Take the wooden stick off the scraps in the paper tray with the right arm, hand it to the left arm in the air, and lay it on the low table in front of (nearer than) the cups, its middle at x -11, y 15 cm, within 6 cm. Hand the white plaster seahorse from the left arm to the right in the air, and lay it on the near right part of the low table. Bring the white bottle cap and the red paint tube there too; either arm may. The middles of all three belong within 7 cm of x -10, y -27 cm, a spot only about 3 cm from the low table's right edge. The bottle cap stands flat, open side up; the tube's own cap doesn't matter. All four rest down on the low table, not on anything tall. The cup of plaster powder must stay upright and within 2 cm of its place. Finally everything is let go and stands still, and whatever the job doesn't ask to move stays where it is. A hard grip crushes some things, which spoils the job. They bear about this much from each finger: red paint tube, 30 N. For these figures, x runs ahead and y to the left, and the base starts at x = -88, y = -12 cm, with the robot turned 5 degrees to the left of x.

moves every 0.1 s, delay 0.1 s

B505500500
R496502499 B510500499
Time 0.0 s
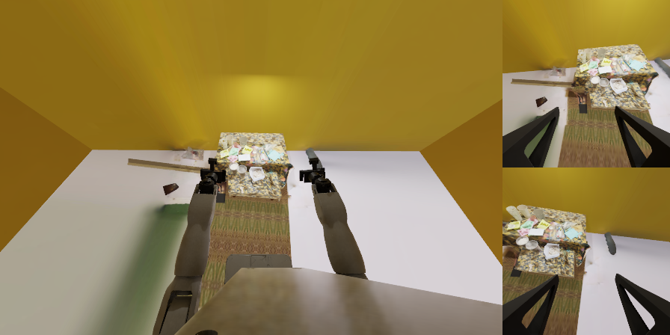C558 R590683362507560579599484503090e585651211 L449681359494561579599512499089e457651207 E500558

R496502499 B515500498
R497501499 B518500498
R498501499 B519500498
B520500498
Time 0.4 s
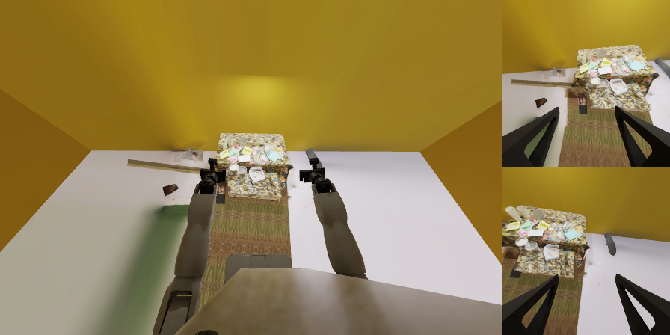C557 R588677365508560579599484502090e581645214 L447676363495561579599512498089e454645211 E500558

B520500498
B520500498
B520501498
B519501497
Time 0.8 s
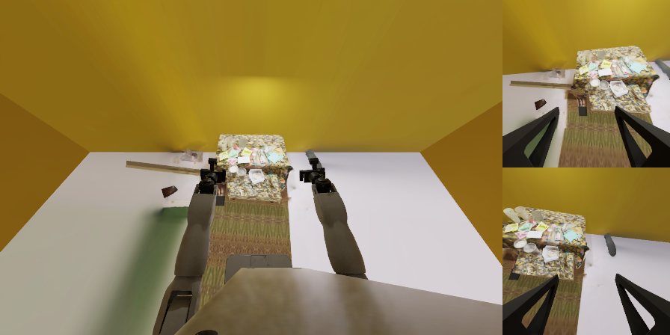C557 R585682363508560579599484502090e579650211 L445680361495561579599512498089e451650209 E500558

B519501497
B519500498
B520500498
B520501498
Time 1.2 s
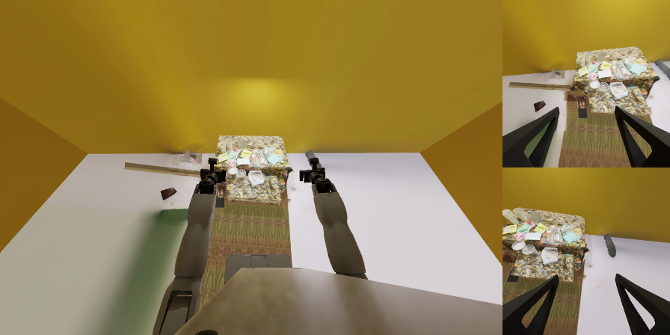C557 R587681367508560579599484502090e581649215 L447680364495561579599512498089e453649213 E500558

B520501498
B520501497
B519501497
B519501497
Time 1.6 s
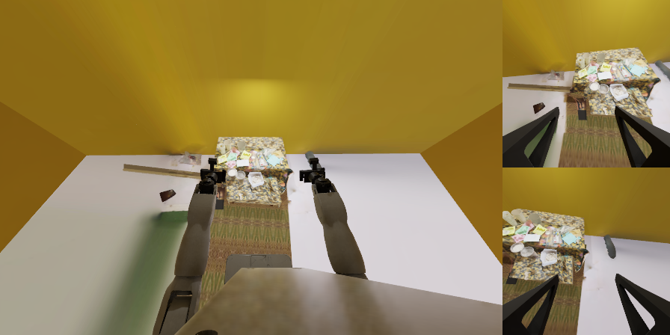C557 R585686362508560579599484502090e578654211 L445684360495561579599512497089e451654209 E500558

B519501498
B520501498
B520501498
B520500498
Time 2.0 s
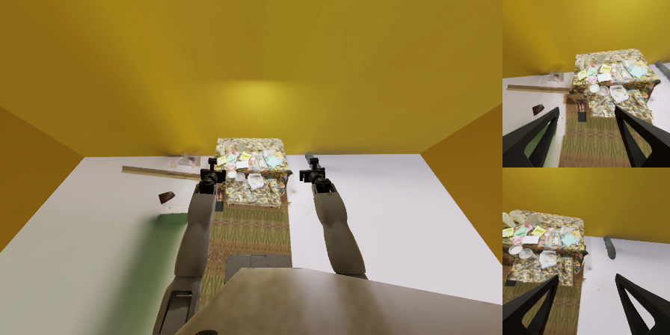C557 R588681366508560579599484502090e582649215 L448680364495561579599512498089e455649212 E500558

B520500498
B519500497
B519501497
B519501498
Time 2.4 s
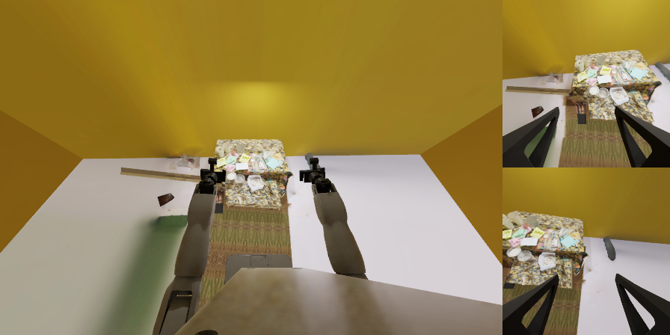C557 R586682367508560579599484502090e579650216 L445680366495561579599512497089e451650214 E500558

B520500498
B520500498
B520500498
B520500498
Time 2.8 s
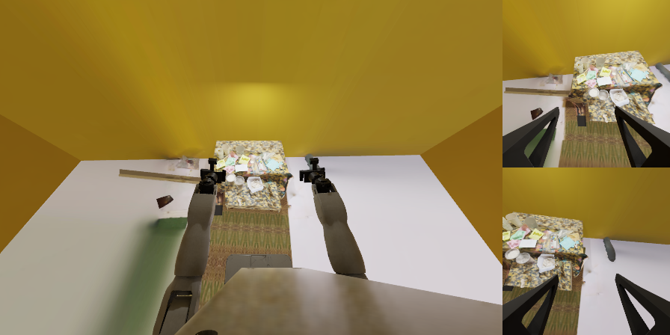C557 R587682361509560579599484501090e579650210 L447680361496561579599512496089e451650209 E500558

B520500498
B520500497
B519500497
B519500498
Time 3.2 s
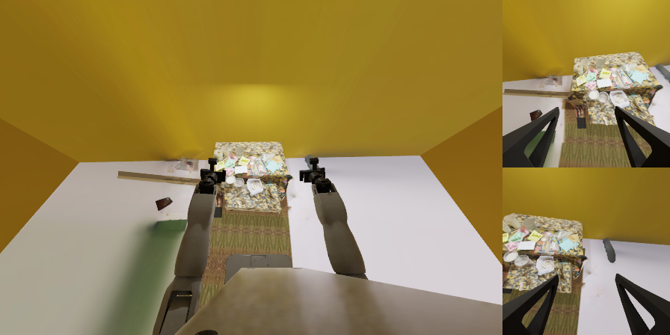C557 R586682365509560579599484501090e578650213 L446681364496561579599512496089e451650212 E500558

B519500498
B519500498
B520500498
B520500497
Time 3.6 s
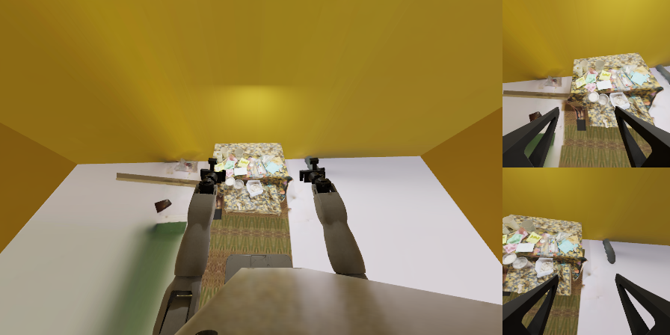C557 R585682365508560579599484502090e579650213 L445680363495561579599512497089e451650211 E500558

B520499497
B520499498
B520499498
B520499498
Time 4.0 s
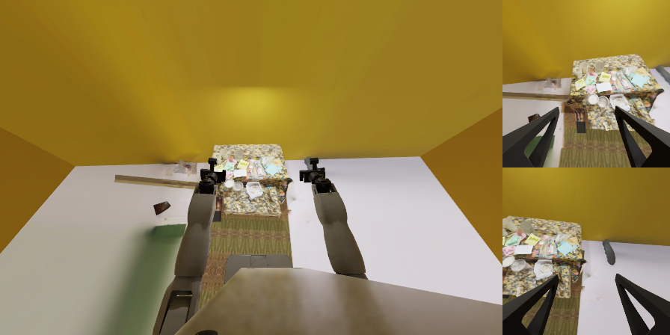C557 R586682361508560579599484501090e578650210 L445681360495561579599512497089e450650209 E500558

B519500498
B519500498
B519500497
B519500497
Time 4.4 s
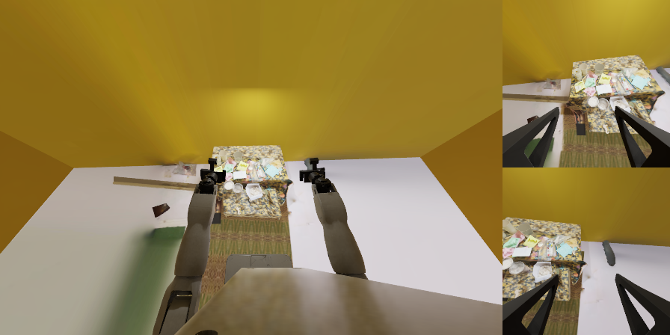C557 R585682365507560579599484503090e579650214 L444680362494561579599512498089e452650211 E500558

B520499497
B520499498
B520499498
B520499498
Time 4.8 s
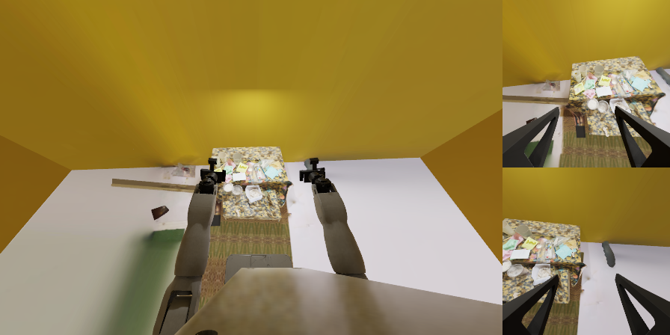C557 R586685366509560579599484501090e578653214 L446684366496561579599512496089e450654214 E500558

B520500498
B520500498
B520500498
B519500498
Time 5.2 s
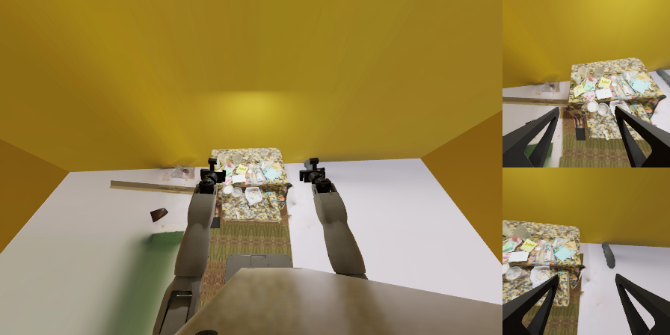C557 R588682365508560579599484502090e582650213 L448681363495561579599512497089e454650211 E500558

B519499497
B519499497
B519499498
B520499498
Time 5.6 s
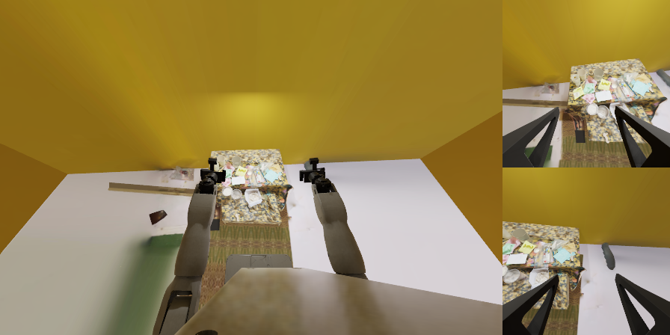C558 R586683363508560579599484502090e579651212 L445681361495561579599512498089e451651209 E500558

B520500498
B520500498
B520500498
B520499497
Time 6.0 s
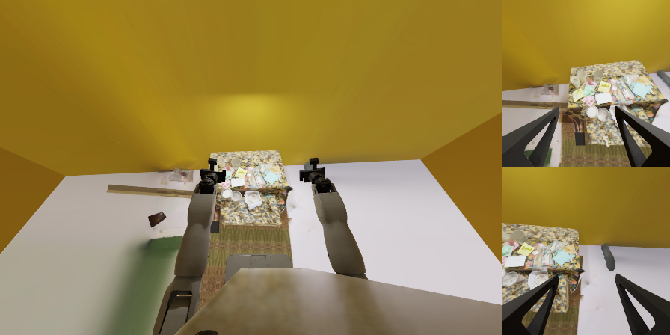C557 R585686363509560579599484501090e576654212 L444684363496561579599512496089e449654211 E500558

B519499497
B519499497
B519499498
B520500498
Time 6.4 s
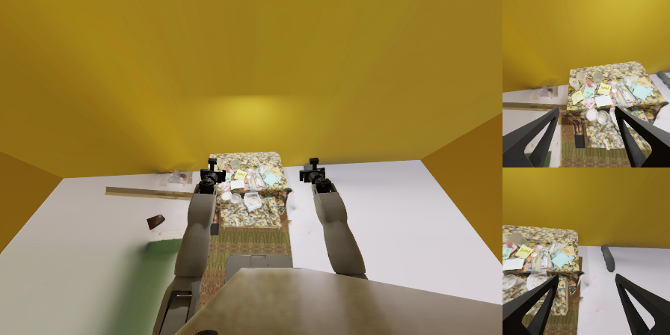C558 R591686366507560579599484503090e585654215 L450685363494561579599512498089e457655212 E500558

B520500498
B520500498
B520499498
B520499497
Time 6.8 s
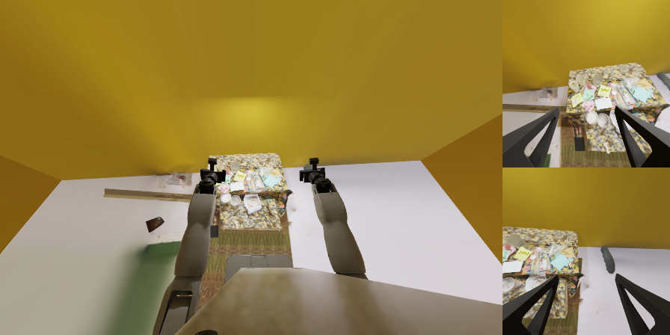C557 R585681364508560579599484502090e578649212 L444679362495561579599512497089e450649210 E500558

B520499498
B519499498
B519500498
B519500497
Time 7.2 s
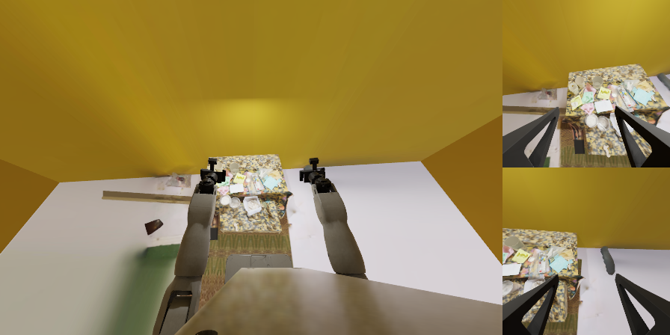C557 R589678367507560579599484503090e584646216 L449676364494561579599512498089e456646213 E500558

B519500497
B515500498
B510499499
B505499500
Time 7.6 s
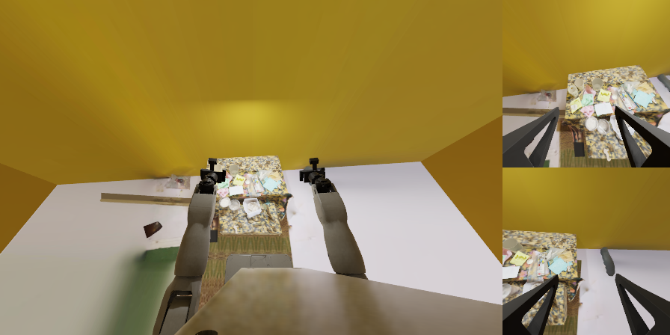C557 R586680361508560579599484502090e578648209 L445678360495561579599512497089e451648208 E500558

hold
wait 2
L502501499e499500498
L507505496502501500500e494499494
L515510491503502501500e488499487
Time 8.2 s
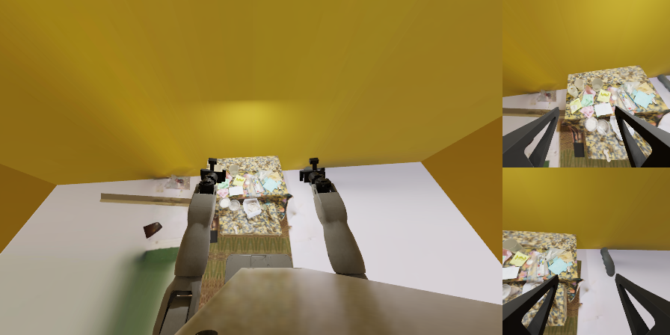C556 R589679365508560579599484502090e582647214 L450677364495560580599511497089e453647210 E500558

L520518483504502501500e481497480
L522525474504502500500e476496474
L524531466504501499500e472494470
L523538456503500499500e469491467
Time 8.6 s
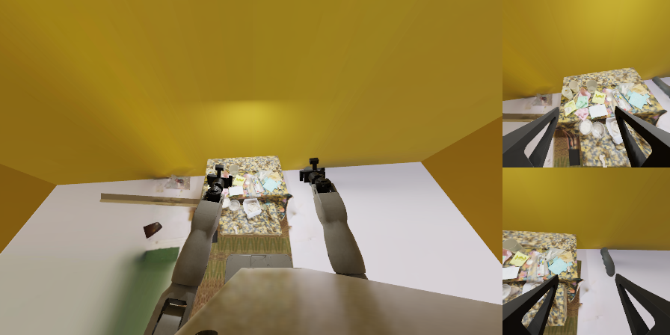C556 R589679365508560579599484502090e582647214 L460684356498554584599511496089e446645203 E500558

L523543446501499498500e467489466
L518546436499497497500e466486465
L512547429498495496500e465484466
L505547425496494496500e466482468
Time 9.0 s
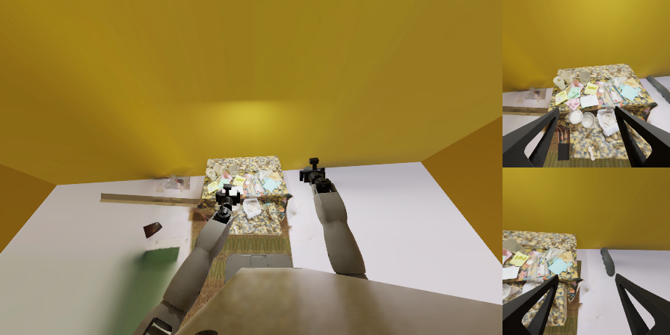C556 R589679365508560579599484502090e582647214 L471700333497552585600505500089e434641191 E500558

L500545424494493497500e469482472
L496539428494493498500e473483476
L493531438494493499500e477485481
L493523451495494499500e482488486
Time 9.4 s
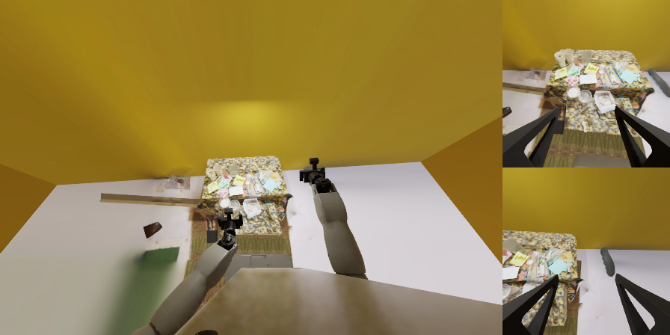C556 R589679365508560579599484502090e582647214 L472715308492558581600501509089e425636182 E500558

L494514470497497499500e489492492
L495505490e495497497
L496500499
L498499501
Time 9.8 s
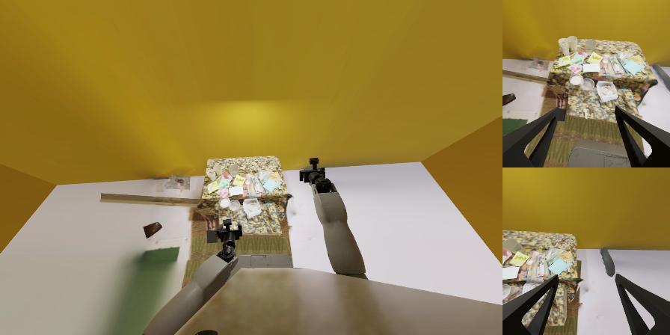C556 R589679365508560579599484502090e582647214 L470720297490562578599500513089e421633178 E500558

hold
hold
R486505505498496500460 L499508501500499501460
R472509509497492499460 L499517501500499501460
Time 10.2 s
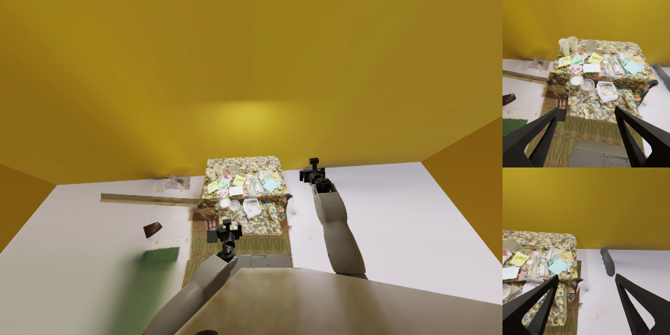C556 R589679365508560579599484502083e582647214 L470720297490561578599500513082e421633178 E500558

R462511513496489499460 L500523501500500500469
R479505510498493499473 L503514501500500499490
R484506510497493499489 L503514500
R479509510496492498500 L502517501
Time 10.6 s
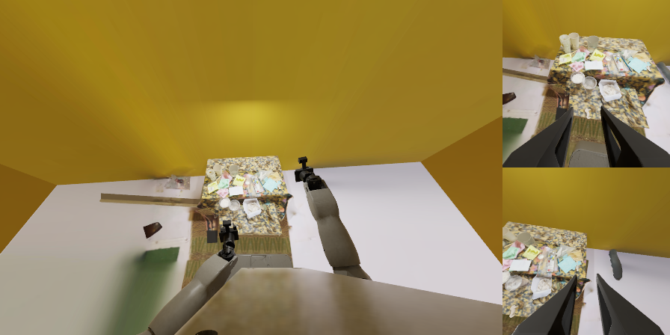C556 R576682369498563577598485515028e583647220 L469727297488561578599501514044e424635180 E500558

R469514511495490498500 L502522501
R480505510498494499500 L502514501
R479505510498493500500 L502514501
R475509510497491499500 L503517501
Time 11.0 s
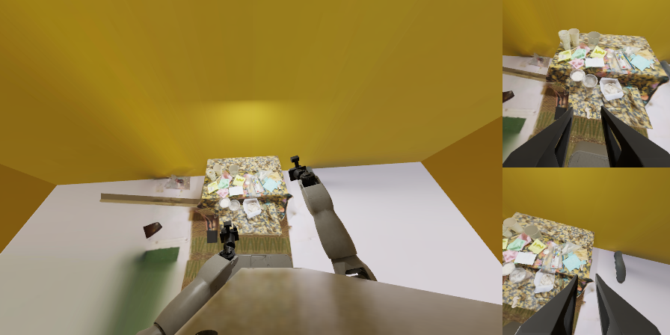C556 R566686373490567574595485527028e585646226 L469734297488562578599501514044e427636182 E500558

R467513511496489499500 L503522501
R481505510498494499500 L503514501
R482503512498494499500 L503514501
R476508512497492499500 L502517501
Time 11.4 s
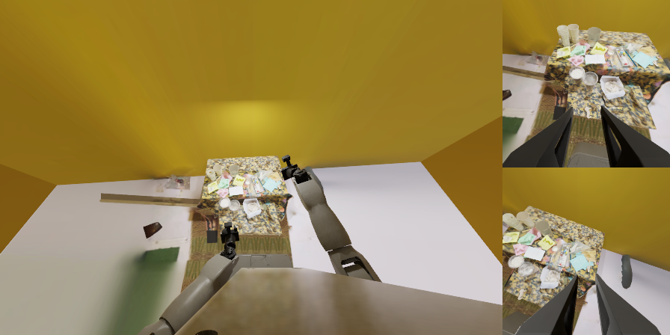C556 R556691375483570569592485537028e585645232 L469740297488562578599501514044e430638184 E500558

R466512512496489499500 L502523501
R480504511498493499500 L503515501
R481503512498494499500 L503514501
R476508512497492499500 L503516502
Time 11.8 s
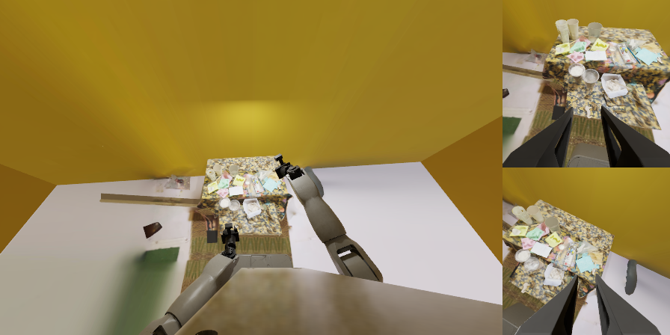C556 R545694379476574563586486549028e585643242 L469747297488562578599501514044e434640187 E500558

R465513512496489499500 L503522502
R478504511498493499500 L503514500
R478502513498494499500 L504513501
R473506513497492499500 L504516502
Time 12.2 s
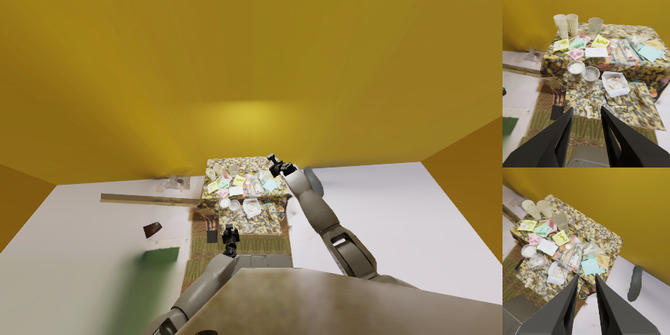C556 R535698383470577557580488559028e582640250 L469754297489561578599501514044e437642190 E500558

R466512512496489499500 L502523501
R477503511498493500500 L504514502
R478503512498494499500 L504513501
R473507513497492499500 L504517502
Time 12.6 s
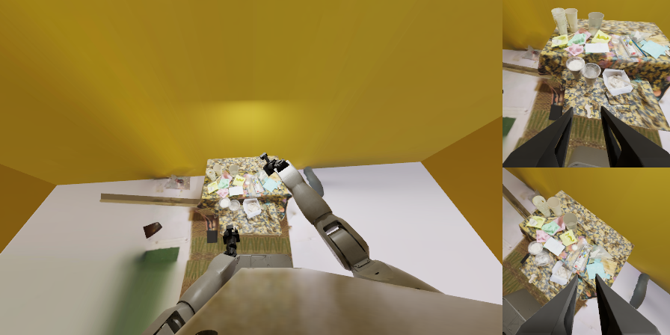C556 R525702385465580550573490568028e578637259 L468760297488562578599501514044e441643194 E500558

R467513512496490498500 L502523500
R476503511498493500500 L504514501
R476505511498494499500 L505513502
R473513511497492498500 L504517502
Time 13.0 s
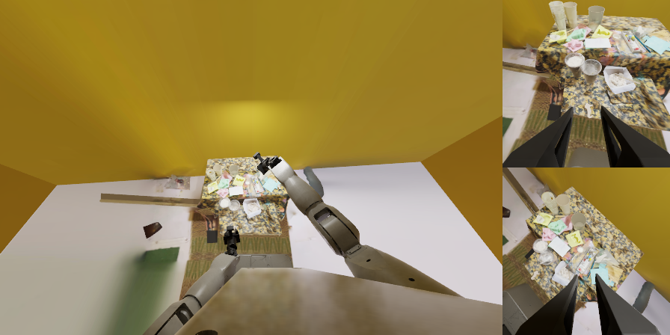C556 R515707389461582542565492576028e571631269 L468767297488562578599501514044e446645198 E500558

R471520511495491497500 L502522501
R477507510497494499500 L504513502
R475506510498495499500 L505513503
R474515510497493498500 L505517503
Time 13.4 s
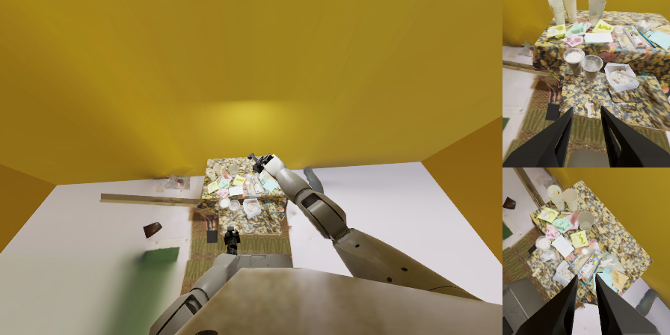C556 R506713392460585534558494582028e560623280 L468773297488562578599501514044e451647203 E500558

R477528504494492495500e424444551 L502523501
R478518507496493496500e441463540 L505512503e491525488
R474510502496494499500e462482526 L505506503e487522483
R469515496498494498500e476505510 L499516497e488525485
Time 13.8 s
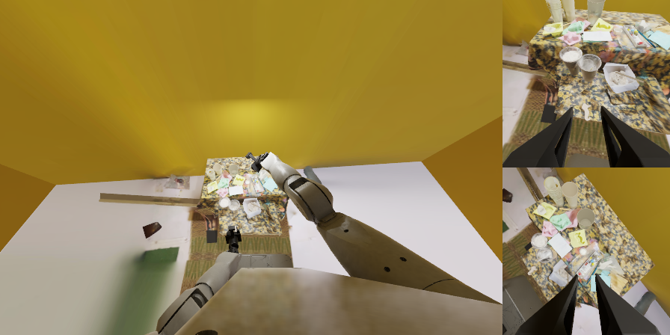C556 R503718394462588528552495585028e545611290 L471774301490560579599499513044e453649205 E500558

R481514501498497499500 L494519492
R494516500497499499500 L496514495
R499523500498499497500 L499515499
R499519505498498497500 L500514498
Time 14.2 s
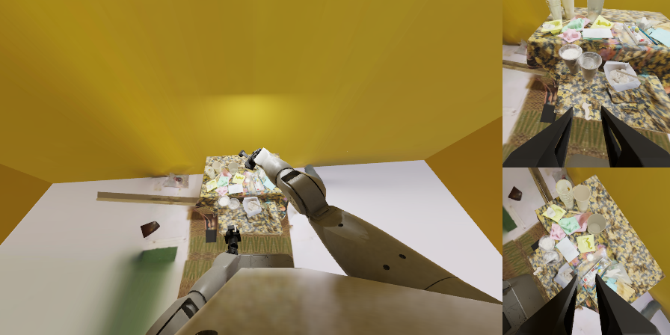C557 R496716391461588526551497586028e538608289 L468773296490561579599500512044e445651198 E500558

R492522502500498497500e497529500 L500519498
R493518504498498498500e498529502 L501514499
R493514504496498499500 L498514496
R498509504497499499500 L498509496
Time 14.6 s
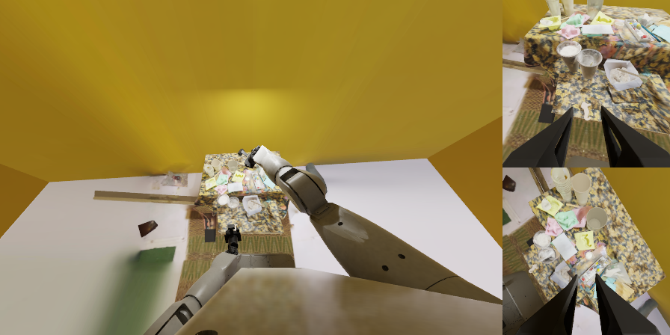C557 R496714393464590523547497588028e541607293 L472768298489561579599500514044e446650196 E500558

R499516506501500497500 L498516497
R497517504499499498500 L499514498
R497526499499499497500 L500518500
R496522500497498497500 L499514500
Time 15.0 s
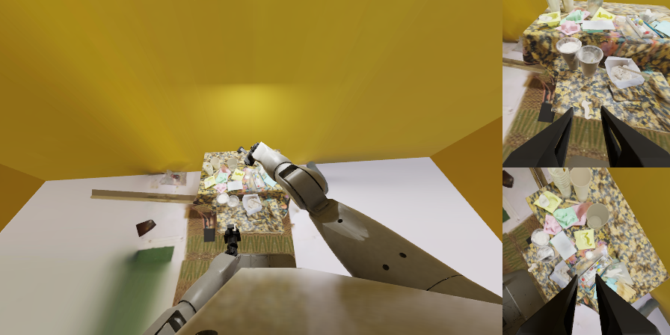C557 R492707395466592521546497589028e536601295 L468760297489561579599500515044e440646192 E500558

R496515501497498498500 L498513497
R496520502499499497500 L498516497
R498516507499499497500 L499516498
R497513503 L499512499
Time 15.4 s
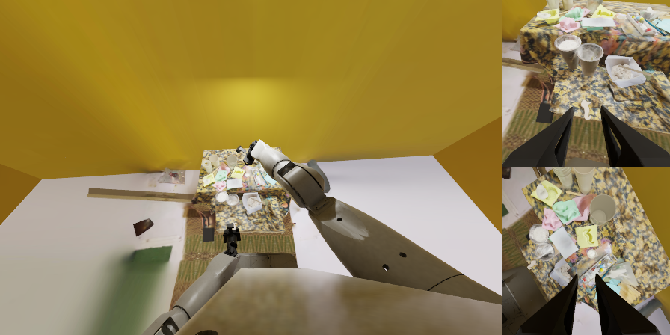C557 R491707392469594518545498589028e534602292 L467757295489561578599500514044e434647186 E500558

R498522499499500497500 L499515499
R500520501499500497500 L499514498
R499526500499500496500e499532499 L499519498
R498520502498499497500e500530502 L500515498
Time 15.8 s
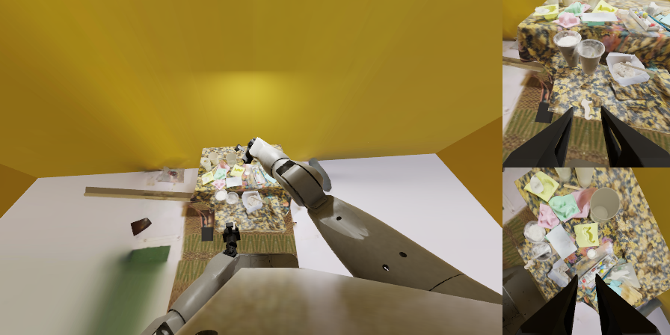C557 R492702395472595515543498590028e536598297 L470750298488561578599500515044e436643186 E500558

R500528500499500496500 L499521498
R500522502497500497500 L499516498
R499514503 L499513498
R500519501500500498500 L499515499
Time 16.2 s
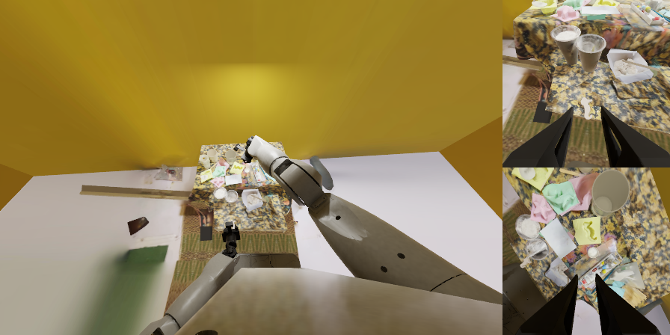C557 R491702395476596513544499590028e533599297 L468746299489561579599500514044e430643186 E500558

R499517504499500497500 L499515499
R500526499499500496500 L499519499
R498522500497500497500 L499514499
R499526499498500496500 L499518498
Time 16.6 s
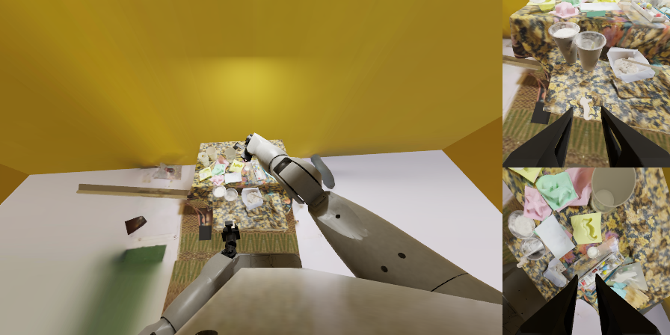C557 R490697397479597513545498589028e530595298 L466739300490561579599500513044e424640185 E500558

R499519502497499497500 L499515497
R498515503498499498500 L500513498
R499518503498500497500 L500514499
R500521503499500496500 L499517499
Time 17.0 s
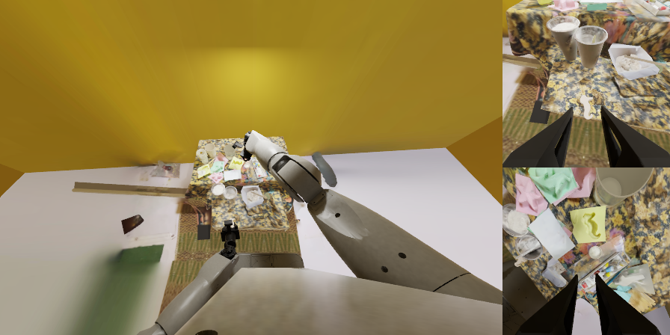C558 R490697388482598509545499590028e530597290 L466736291490561579599500513044e422641174 E500558

R499524500498500497500 L499518498
R499522499498500497500 L499516498
R499518500499500497500 L499514498
R498513501 L499513498
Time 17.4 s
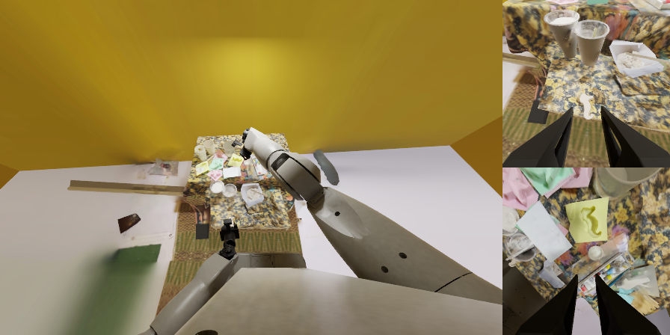C557 R490693392486599507545499589028e529594295 L467729295489561579599500513044e421638176 E500558

R499510502500500498500e501518501 L499511499
R501510501e502517501 L500508499e501516493
R500511501499500499500 L500508499e501517492
R500512500499500499500 L500509497
